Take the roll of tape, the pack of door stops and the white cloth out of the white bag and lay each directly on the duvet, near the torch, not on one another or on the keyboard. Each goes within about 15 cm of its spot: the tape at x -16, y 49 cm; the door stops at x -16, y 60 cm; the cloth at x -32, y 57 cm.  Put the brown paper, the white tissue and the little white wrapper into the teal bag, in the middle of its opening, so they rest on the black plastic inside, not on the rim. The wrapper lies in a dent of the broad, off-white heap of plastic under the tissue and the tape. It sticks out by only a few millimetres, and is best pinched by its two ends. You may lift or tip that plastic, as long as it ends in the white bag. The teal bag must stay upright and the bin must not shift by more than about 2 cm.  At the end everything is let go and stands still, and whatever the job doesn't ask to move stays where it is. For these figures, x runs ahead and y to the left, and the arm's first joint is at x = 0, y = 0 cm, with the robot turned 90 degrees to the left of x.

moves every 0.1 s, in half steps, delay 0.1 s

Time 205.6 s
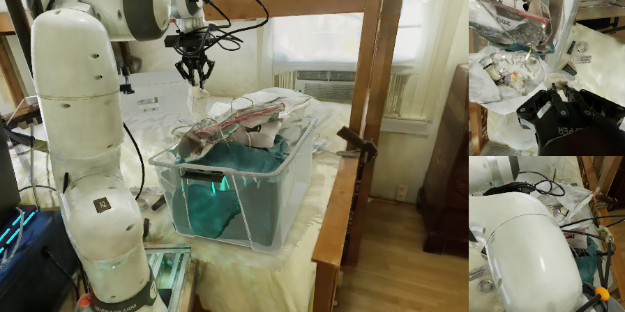C527 R468560500500600502401500510020e451493380

R401492495489460502490
R405494493489460502490
R407496489492462503490
R408498486497462502490
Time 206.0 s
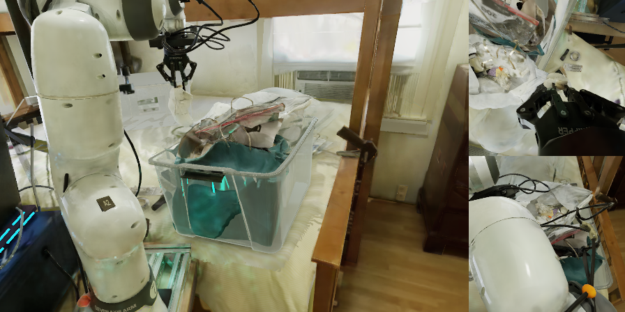C527 R452560499500600498400500491020e448493380

R409500481498462501490
R431500483500472500490
R431502478503472501490
R425504477506470501490
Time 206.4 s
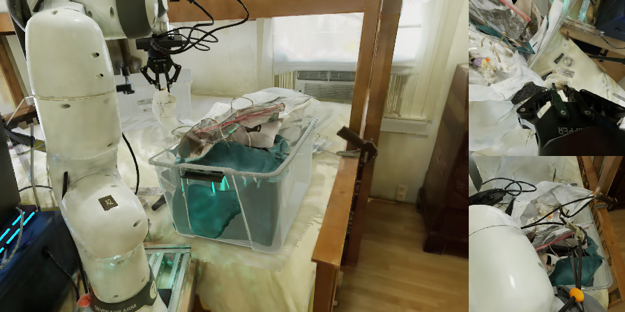C527 R440561496500600496403499475020e445492379

R416508474506466501490
R431504478507472500490
R431514483507472500490
R429524486509470499490
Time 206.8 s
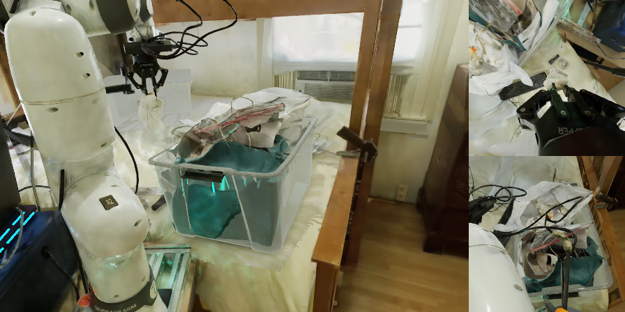C527 R429564492499600497407498462020e439491375

R420536487508466502490
R435528492507472500490
R438534500514470503490
R438542507519466504490
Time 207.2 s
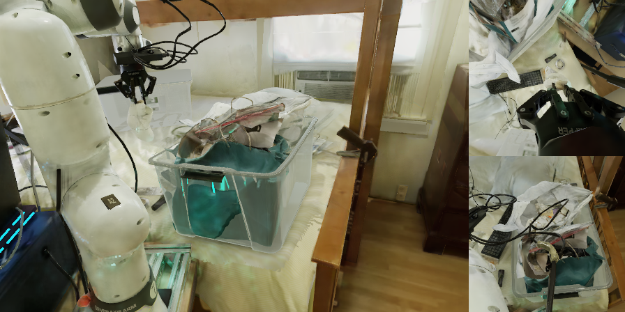C527 R420570489500600499413499450020e434490372

R443540508522468505490
R444550510521468503490
R442556514524468504490
R442560517524466504490
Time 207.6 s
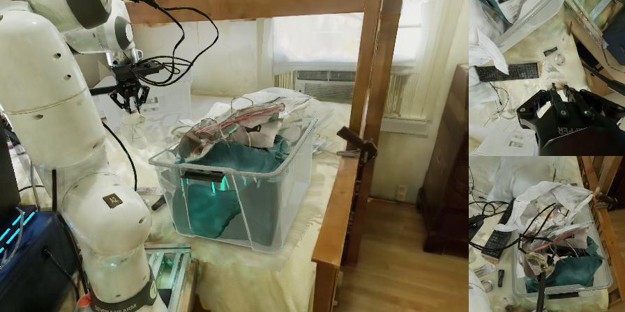C527 R413578490497600508422503438020e431490369

R439566520522466505490
R438568521522466505490
R434570526523466506490
R441550524516472506490
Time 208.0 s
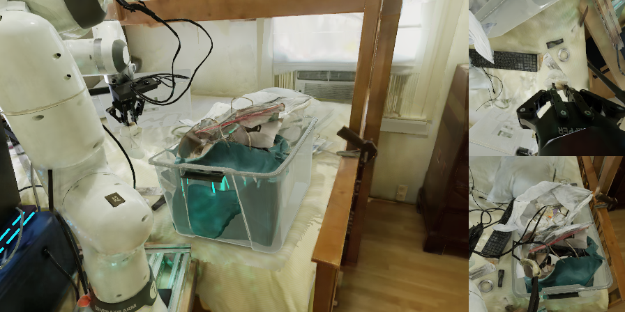C527 R407589492495598518431510428020e430490368

R440552525516472506490
R437556531517468508490
R429566534520464509490
R435552528514472507490
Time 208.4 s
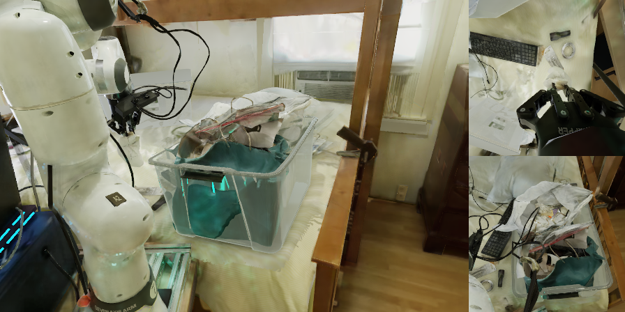C527 R403599494492596526440516422020e433490372

R431556530514472510490
R429558537517470511490
R422568541519468511490
R432554535512476511490
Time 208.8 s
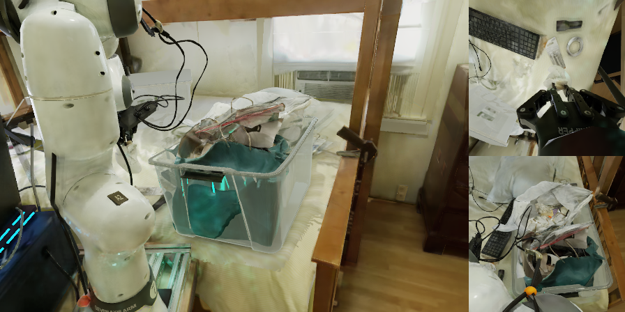C527 R398608497487594532452523415019e440492380

R430560536509482511490
R429562541507486507490
R428560547508486505490
R421566551506488506490
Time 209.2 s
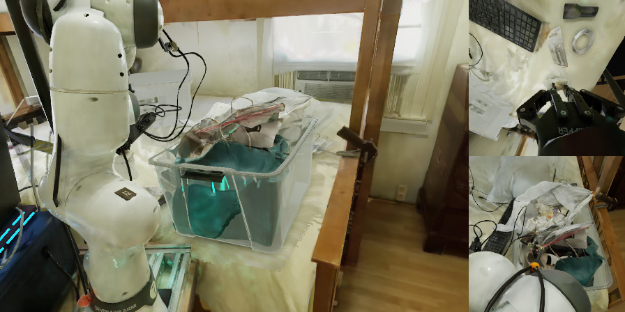C527 R393618499482592536460526412019e445497390

R421572558505488504490
R428572559505490504490
R428578561506488501490
R429580560506488501490
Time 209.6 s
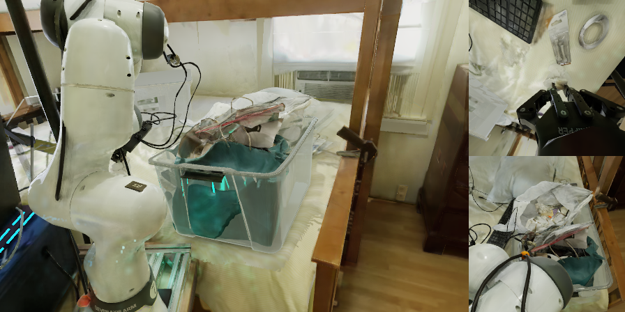C527 R386627503480591537466529411019e444503401

R431576559506490501490
R441560548504492502490
R447556544503494501490
R459562532501494497490
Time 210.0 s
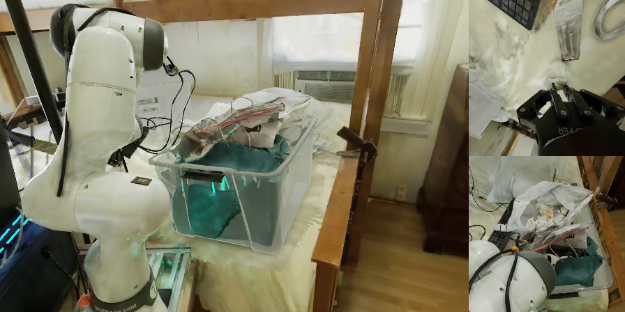C527 R380633510478589539470532410019e441509409

R464566526
R466566522499496498490
R470560520
R470552520500496500490
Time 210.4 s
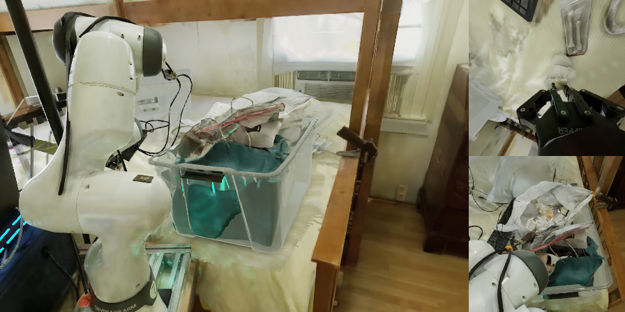C527 R377638512477589539472533410019e439513413

R470548517
R471552514499496498490
R474554515
R477554512
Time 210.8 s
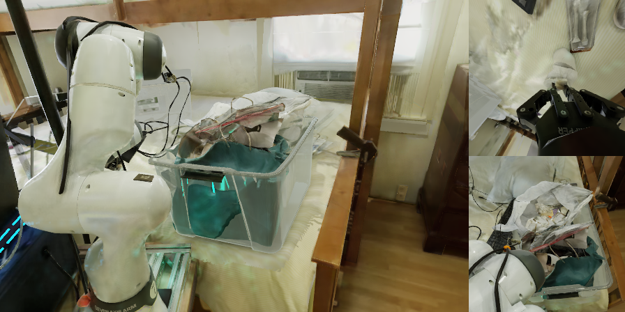C527 R375640514476589540473533410019e438515415

R477542512
R477530512
R476522511
R476520511
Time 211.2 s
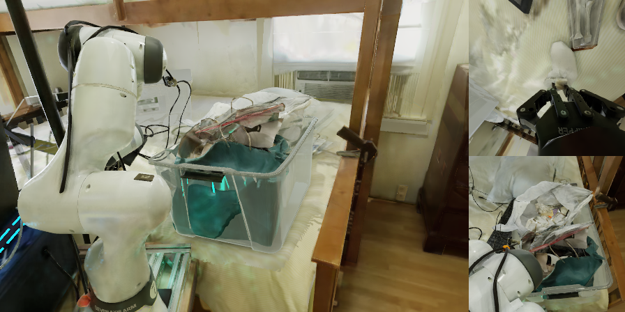C527 R375644514476589539473532409019e437518417

R476520511
R478518510
R483516506
R491514504
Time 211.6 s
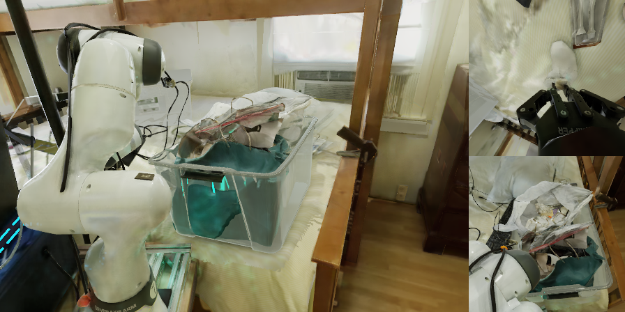C527 R373645515477589539474533409019e436519418

R497510499
R502506496
R504504495
R504504495
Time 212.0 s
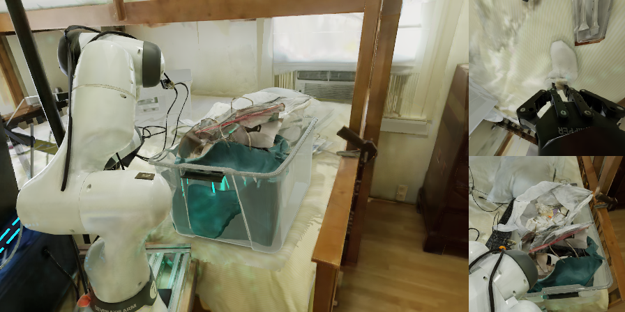C527 R372646516476589539474533409019e435520419

R504504495
R504504495
R504504495
R504504495
R504504495
R504504495
R504502495
R488512500499498503490
R476518504500498507490
R466524506499498510490
R464524507499498510490
R459526507500496512490
R459526507502496513490
R458526506502496513490
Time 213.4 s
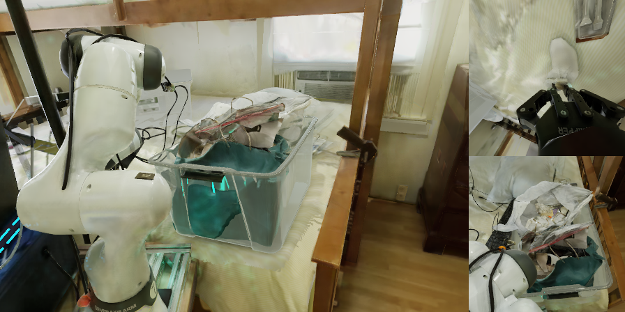C527 R370647517475588539474533409019e435522421

R458526506502496513490
R458526506500496512490
R459526503500496512490
R460528500499496510490
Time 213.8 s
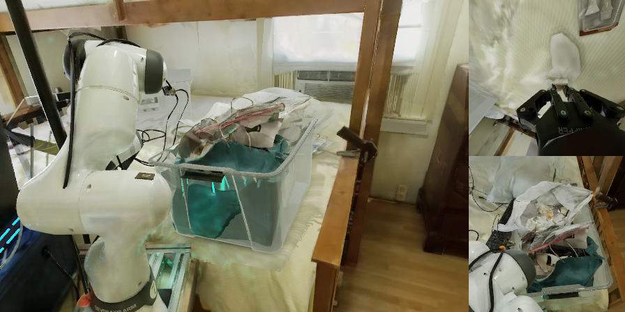C527 R367648518471587540472533410019e435525422

R463526495499496510490
R467524493498496508490
R470522491499496506490
R471522488499496506490
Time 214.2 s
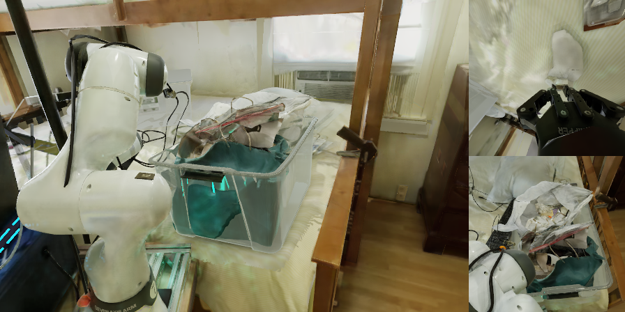C527 R366649520470586541472533410019e435526423

R472522487499496506490
R472522487499496506490
R472522487499496506490
R472522487499496506490
R472522487499496506490
R472522487499496506490
R472522487499496506490
R472522487499496506490
R472522487499496506490
R472522487499496506531
R472522487499496506531
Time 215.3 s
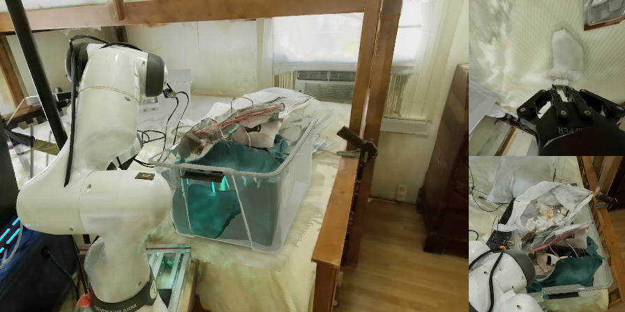C527 R366649520469586541472533410019e435526423

R472522487499496506531
R476520489498496504522
R478520488498496504514
R479522485498496504505
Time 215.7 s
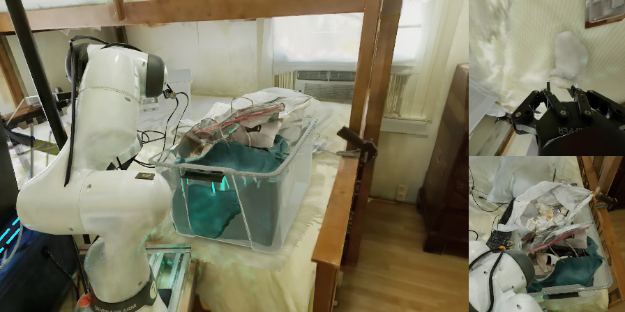C527 R365649520469586541472533410047e435527424

R479522483498496504500
R477522484498496504500
R477522484498496504500
R477522484498496504500
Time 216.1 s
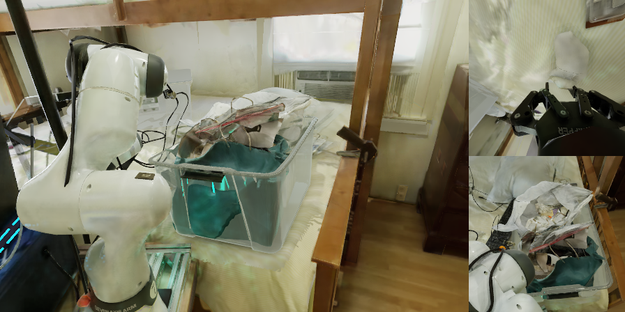C527 R365649520469586541472533410050e435527424

R479522483498496504500
R477522484498496504500
R477522484498496504500
R477522484498496504500
R477522484498496504500
R477522484498496504500
R477522484498496504500
R477522484498496504500
R477522484498496504500
R477522484498496504500
R477522484498496504500
R477522484498496504500
R477522484498496504500
R477522484498496504500
R477522484498496504500
R477522484498496504500
R492488469498496504500
R505454456498496504500
R521424441497496502500
R539396432
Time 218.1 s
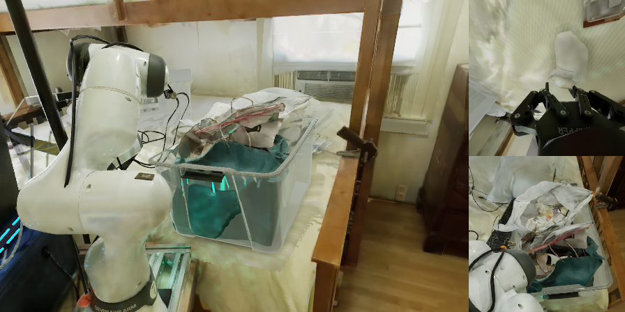C527 R365648518468586540471531410050e437525423

R563378432497496492500
R583372429496496486500
R595376426492496481500
R598384420491496479500
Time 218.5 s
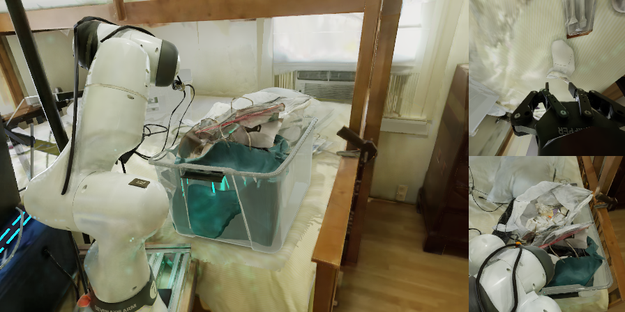C527 R371636511468587536471528408050e446516415

R600392418493496478500
R599398417493496478500
R574426438497498481500
R551452457500498486500
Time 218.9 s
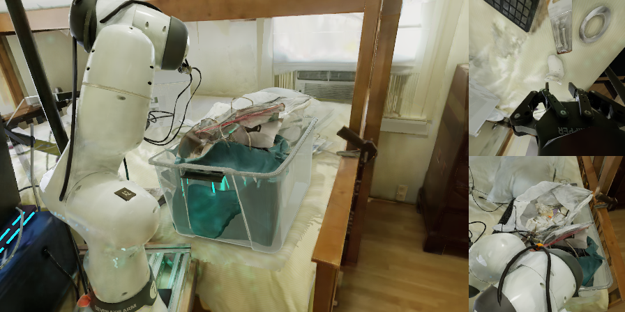C527 R384622502474592531473523407050e454505402

R526474474502496489500
R512480485503496493500
R508480495504496495500
R509476499507496496500
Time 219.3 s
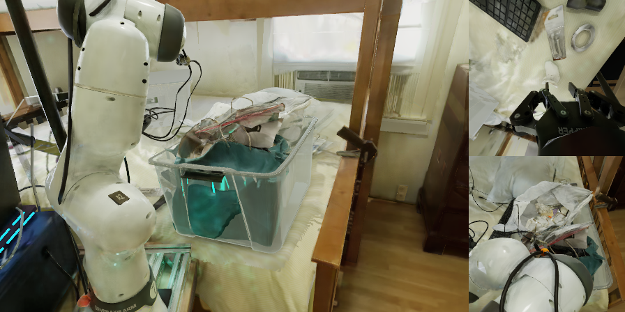C527 R387620498477593529474523406050e454501396

R510476501507498496500
R507482500505500497500
R503488501
R500496500
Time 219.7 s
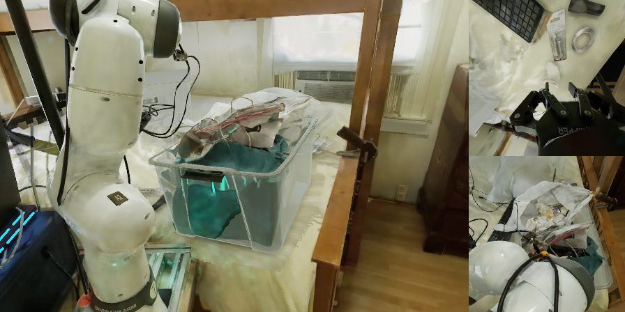C527 R388618497479593530475525406050e452499394

hold
R497502502
R496502505
R496502505
